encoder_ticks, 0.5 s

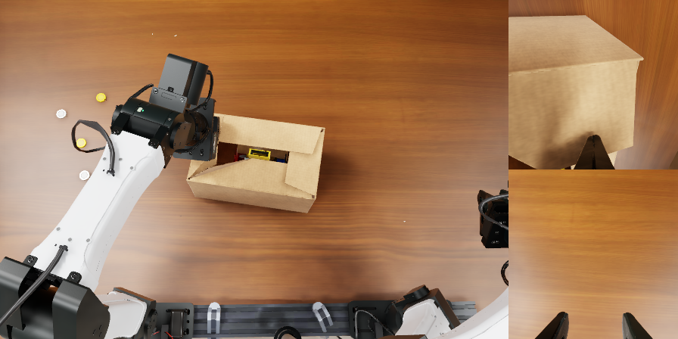R joints -63 52 44 -53 -44 -52, 199 -374 191, 77 2 -64, 1 -100 -1, 35. L joints -19 87 72 -50 7 -103, 333 108 172, 34 -27 -90, 92 -10 38, 0. Camera 29 37 896, 30 -1 -95, -1 -100 0
1334,2639,2546,1441,1551,1454,35,1829,3040,2872,1478,2130,878,0

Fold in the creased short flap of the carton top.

1334,2639,2546,1441,1551,1454,36,1816,3052,2814,1524,2120,857,0
